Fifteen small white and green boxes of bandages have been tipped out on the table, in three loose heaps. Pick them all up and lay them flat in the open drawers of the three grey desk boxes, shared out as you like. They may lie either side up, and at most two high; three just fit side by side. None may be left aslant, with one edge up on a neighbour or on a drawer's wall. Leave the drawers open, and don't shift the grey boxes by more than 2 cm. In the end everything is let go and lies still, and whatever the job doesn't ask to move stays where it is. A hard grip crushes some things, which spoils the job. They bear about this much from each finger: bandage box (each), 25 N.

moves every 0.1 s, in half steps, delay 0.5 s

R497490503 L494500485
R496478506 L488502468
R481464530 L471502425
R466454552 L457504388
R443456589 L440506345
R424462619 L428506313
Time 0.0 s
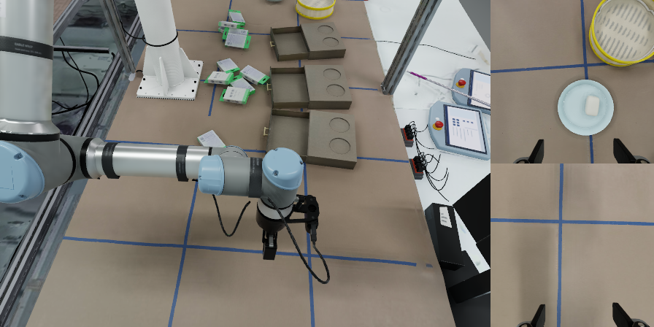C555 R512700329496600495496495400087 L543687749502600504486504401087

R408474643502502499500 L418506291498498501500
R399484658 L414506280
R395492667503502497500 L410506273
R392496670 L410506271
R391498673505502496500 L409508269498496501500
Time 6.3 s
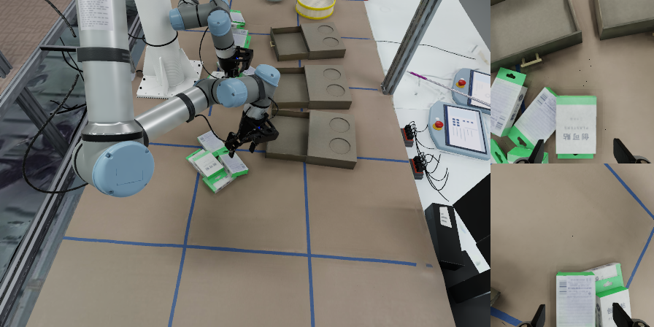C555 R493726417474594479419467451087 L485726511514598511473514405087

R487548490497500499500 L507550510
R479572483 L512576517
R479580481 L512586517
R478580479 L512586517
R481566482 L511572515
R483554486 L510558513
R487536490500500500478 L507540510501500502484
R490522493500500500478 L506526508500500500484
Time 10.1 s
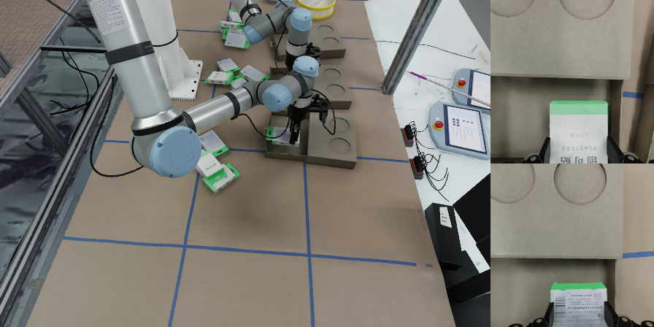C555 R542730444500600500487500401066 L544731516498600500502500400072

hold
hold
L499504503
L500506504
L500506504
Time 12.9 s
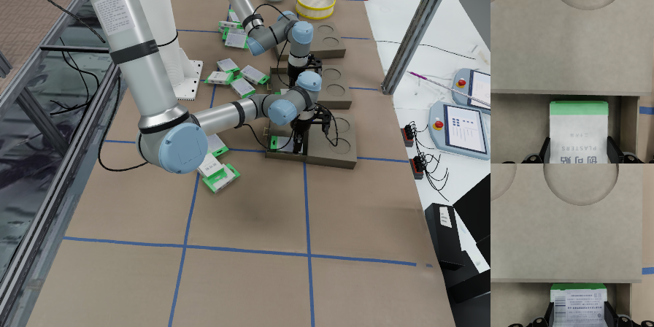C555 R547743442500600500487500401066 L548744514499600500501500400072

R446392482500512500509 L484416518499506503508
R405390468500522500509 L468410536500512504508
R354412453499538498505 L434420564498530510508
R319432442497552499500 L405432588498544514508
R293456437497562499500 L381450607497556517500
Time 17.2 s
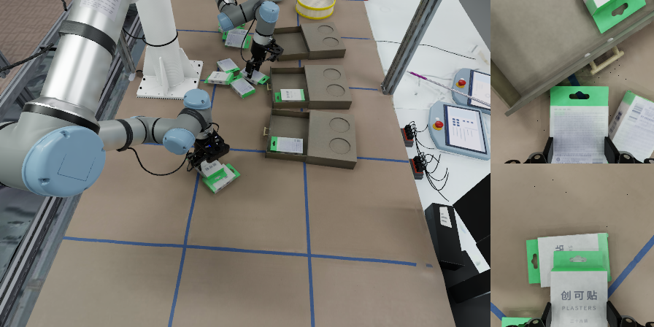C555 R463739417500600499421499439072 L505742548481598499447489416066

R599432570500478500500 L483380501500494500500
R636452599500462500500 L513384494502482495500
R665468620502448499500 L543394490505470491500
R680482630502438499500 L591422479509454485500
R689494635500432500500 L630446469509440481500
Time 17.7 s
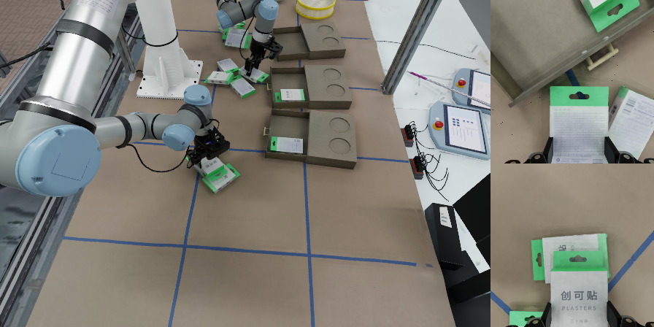C555 R463736417500600499421500439072 L504739548481598499447489416066

R693500640500428500500 L658482463509428476500
R696502641500428500500 L675512460508422474500
R697502643500428500500 L666536459507426475500
R698504642500428500500 L652552463506434478500
R689504635499438498500 L620550471503452483500
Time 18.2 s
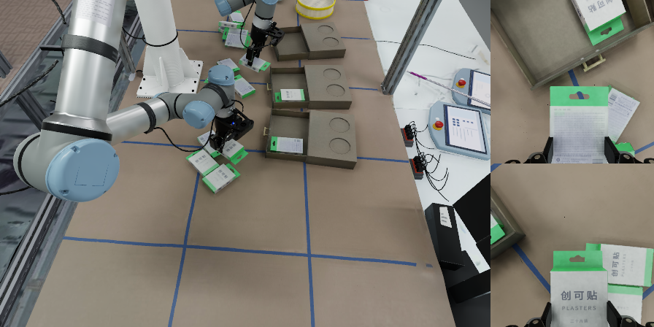C555 R484728432501600499435500424072 L506723547484599499456492411066

R680504630499446498500 L592546477501468488500
R647502605500464500500 L562530486499482494500
R618500583500476500500 L539518489498490496500
R579498555500488500500 L524508494
R548498534500494500500 L514500496
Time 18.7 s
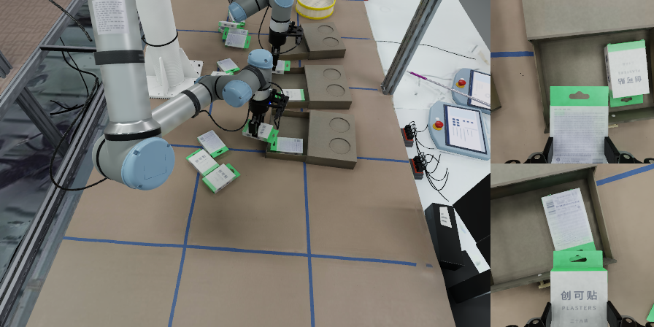C555 R512730453501600500468500405072 L529725542496600500491500400066

R527498516 L509498496
R514498507 L507496497
R508498503 L505496498
R504498500 L504496498
hold
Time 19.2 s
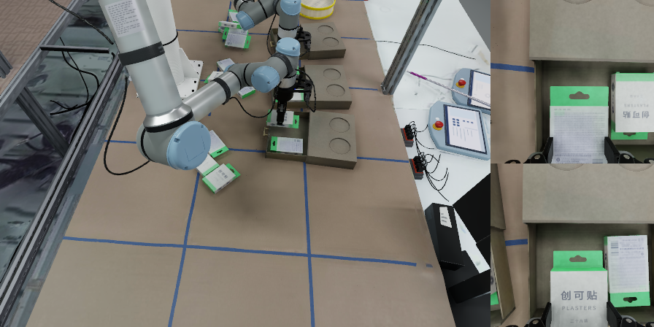C555 R533730468501600500486500401072 L538731540499600500502500400066

hold
hold
hold
hold
R507506501 L508506503
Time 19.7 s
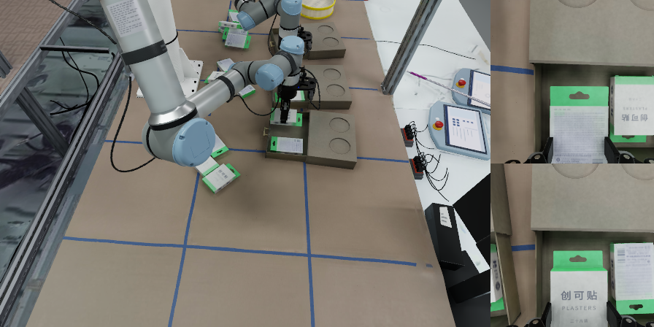C555 R536730470501600500487500401072 L539730539500600500502500400066

R517512503 L518512505
R524536505 L523536507
R529558507 L528558509503500501500
R522570506 L521570508
R515574504501500502500 L515574504
R507566506 L508564503
R502554505 L503554501
R500538504 L497540499
R500524504 L497526499
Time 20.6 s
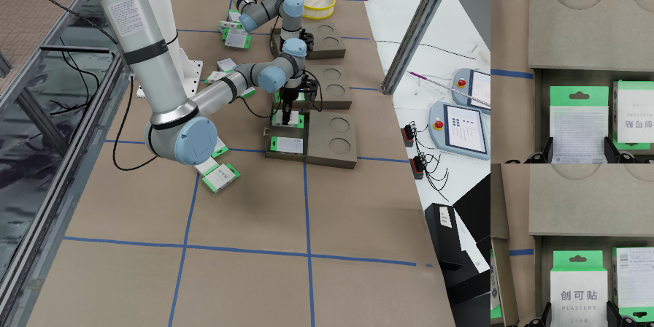C555 R538733470501600500487500401072 L542734540500600500502500400066

R500514504500500500507 L497516499500502500513
R500508504500500500507 L497510499500502500513
R500494504500500500507 L497496499500502500513
R500482504500500500507 L497480499500500500513
R497456503500500500505 L497446499500500500511
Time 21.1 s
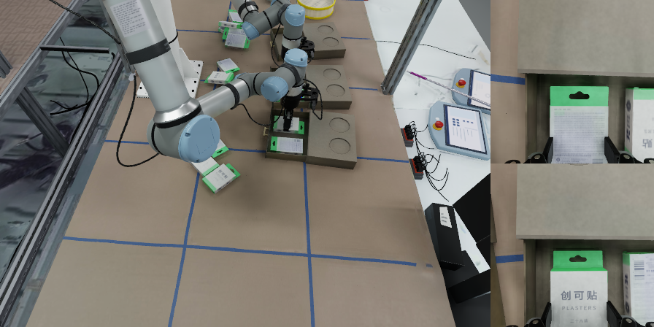C555 R540742470501600500487500401072 L543742541499600501502501400066

R495432502 L497414499500500500509
R470422491502504499509 L500366504500500500509
R442422482500508500509 L500330509500500500508
R399436470500524500509 L487304525
R365448461500538500508 L476290544
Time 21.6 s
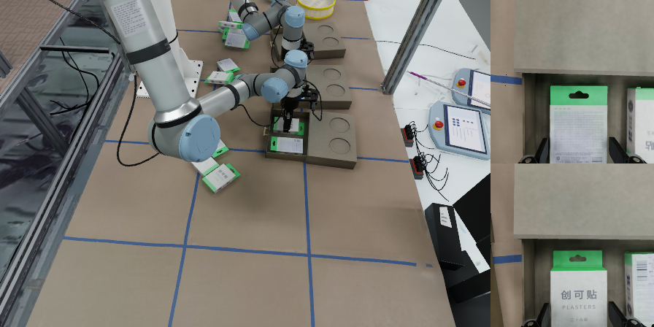C555 R540743470501600500486500401079 L543743540499600501502501400078

R336466455501552502505 L448304580500502500500
R319478451501560502500 L425324612
R308486447501566502500 L402366644500504500500
R306490446500570500500 L384404667
R304494447500570500500 L371440682500504500500
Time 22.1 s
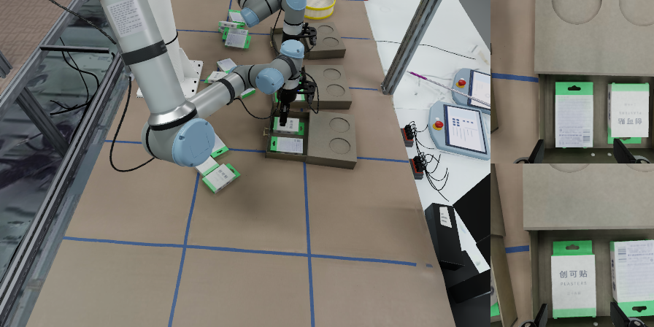C555 R534732469501600500482500402085 L542723540500600500501500400087

R304494447500572500500 L364466691500504500500
R304496447500570500500 L358482694500506500500
R304496447501570502500 L357490695
R318496449501558502500 L357494697
R331496454501546502500 L357494697500504500500
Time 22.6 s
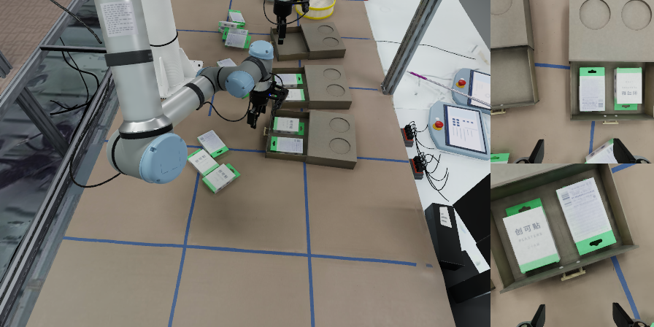C555 R507729461500600500453500412087 L531699556500600500500500400087

R366496463500532500500 L357494695
R395496470500520500500 L357494695500504500500
R430496481500510500500 L357494695500506500500
R458496488 L357492695
R478498494 L358492692
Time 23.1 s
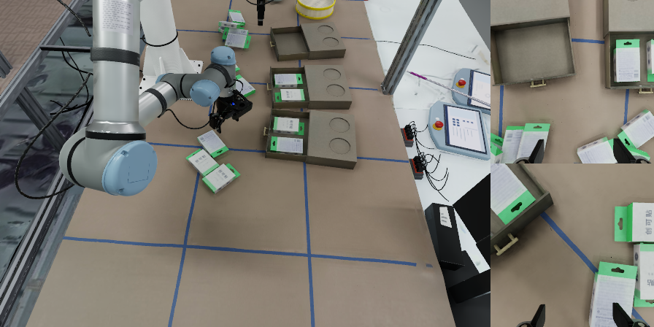C555 R478729453500600500425500434087 L511696585500600500497500400087

R488498499 L358492692
R496498500 L365490680
L376490669500502500500
L401490636
L422490606
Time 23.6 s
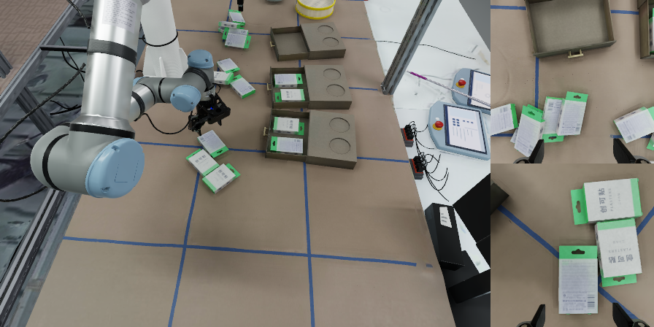C555 R463729449500600500418500442087 L489696614500600500495500400087

L450492570
L470492542
L484494523
L491496510
L496496506
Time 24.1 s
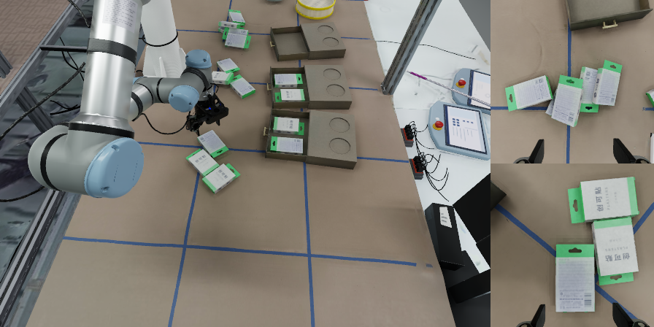C555 R462729449500600500418500442087 L470696640500600500493500400087

L497496503
L499496503
hold
hold
hold
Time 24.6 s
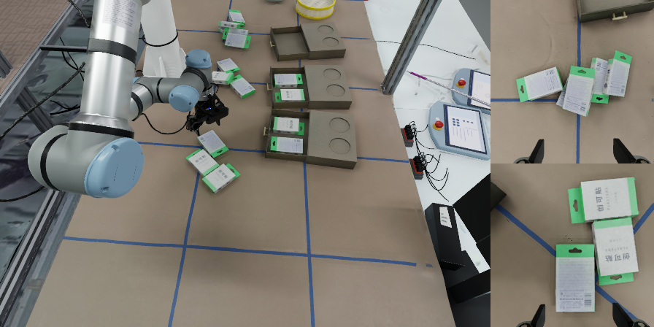C555 R462729449500600500418500442087 L465696647500600500493500400087

hold
hold
R500512500 L505508491
R500524500 L508514483
R500552500 L517532460506502499500
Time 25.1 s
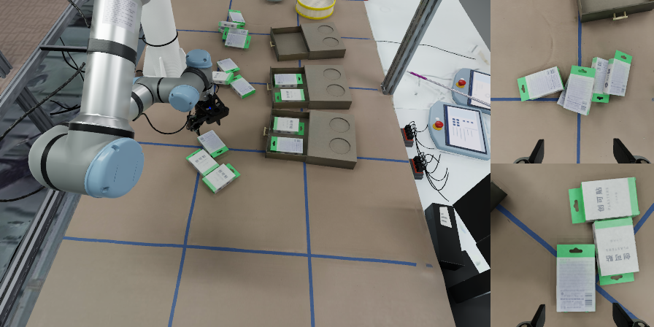C555 R462729449500600500418500442087 L465695647500600500493500400087

R501576502 L527548442512506497500
R501584502 L538568418524510496500
R501584502 L549582398534516494500
R499570503 L553594382542518492500
R499556503 L557598372547520492500
R499538503500500500478 L559600367550522493500
R499522503500500500478 L559600367551522493500
R499512503500500500478 L556592375546520495500
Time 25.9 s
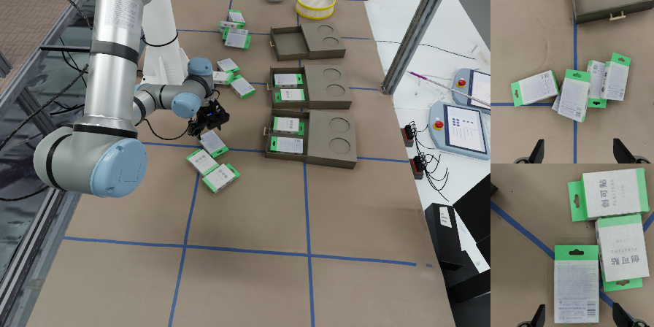C555 R462737449500600500418500442087 L468700641501600504492505400087

R499506503 L549584384538516496500
R499504503500500500485 L539566406527512497500
L530552425517508499500
R503490501 L519534450509504500500
R504476500 L510522469
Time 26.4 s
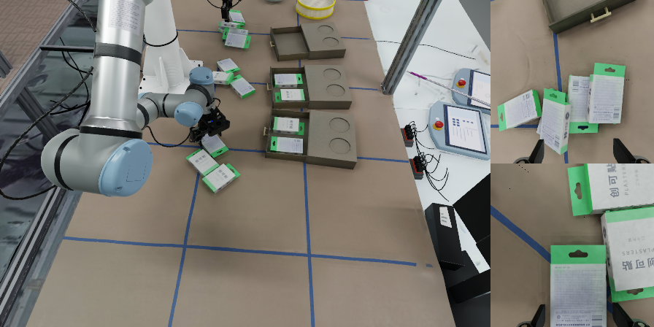C555 R462744449500600500418500442084 L477716623506596528483528406087

R515442500 L505512482
R524408500 L503506492
R558394494502488499500 L502504495
R590386491502476499500
R635404484500454500500
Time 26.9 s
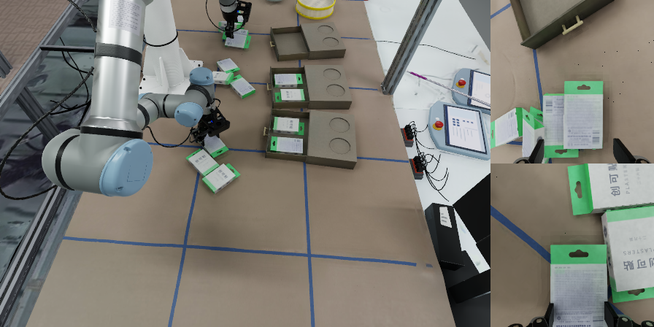C555 R462745449500600500418499442066 L482725610509591540478541412087

R670424484500434500500
R695450481500420500500
R711470477500412500500
R717488476500408500500
R721498476502406499500
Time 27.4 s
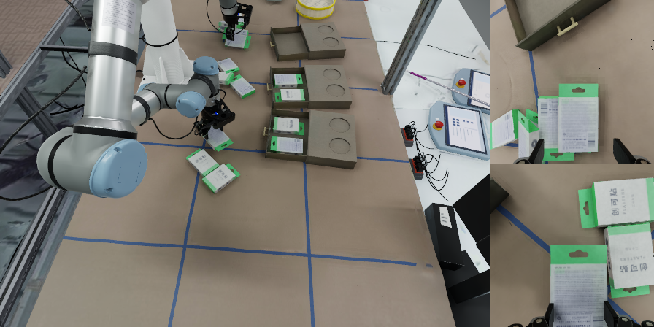C555 R469733448500600500421500439066 L483726608509591541477542412087

R713510478502416499500
R702520478500426500500
R665522482500448500500
R630522486500466500500
R586516491500480500500
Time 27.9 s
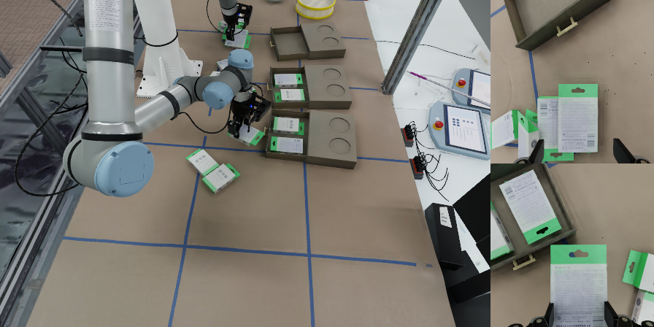C555 R497726446500600500451500413066 L483726608509591541477542412087

R552510494500490500500
R527504497
R514502498
R506500499
R504500500
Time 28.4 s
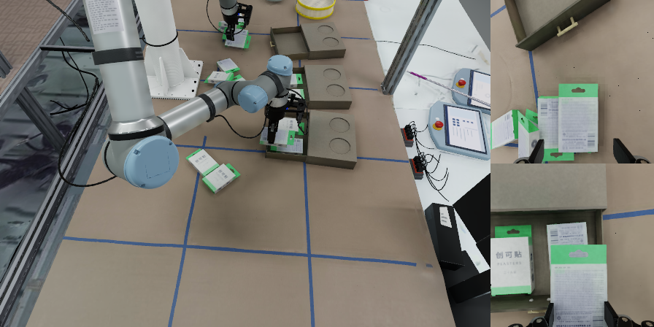C555 R524729443500600500483500401066 L483726608509591540477541412087

hold
hold
hold
hold
hold
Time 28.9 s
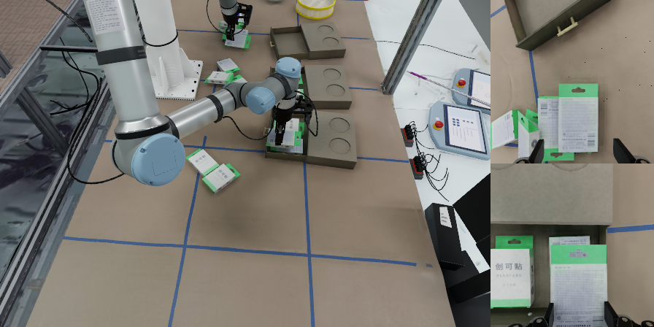C555 R529730442500600500486499401066 L483726608509591540477541412087

R507504495 L501510506
R516506491 L502522510
R524520485 L505548522
R528532483 L507570532502500499500
R522540486 L506578534
R515544489 L506578534
R508534488 L505566531
R502524486 L504552524
R500516489 L503536516500500500478
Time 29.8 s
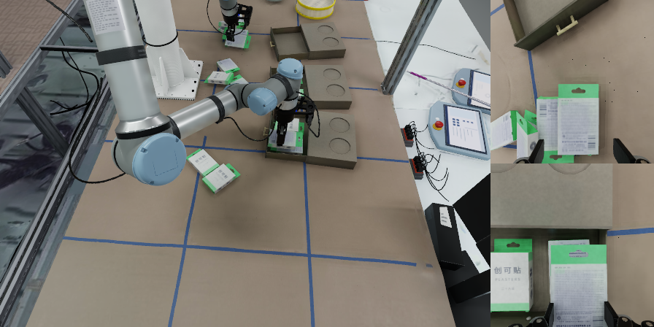C555 R531730441500600500487500401066 L483728609509591540477541412087

R499510492 L502522510500500500478
R498506495500498500513 L501512506500500500478
R496504495500498500513 L500508504
R497492497500498500513 L500504504500500500492
R497482497500500500513 L500504504
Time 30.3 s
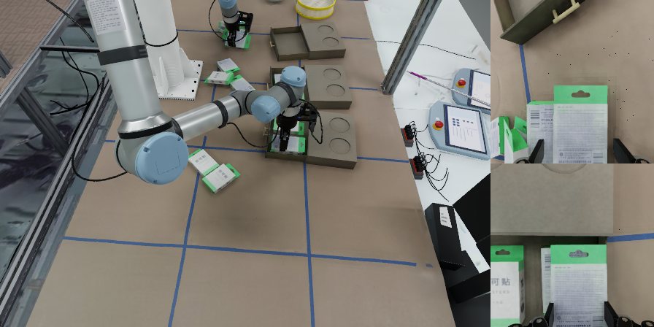C555 R534736439500600500486500401066 L484739613510591541478542412087

R481468496500502500516 L499490503
R464456492500504500508 L499476503
R422456482500514500508 L503446503
R387460476502524499508 L509416500
R350470468503538501505 L546406491493494499500
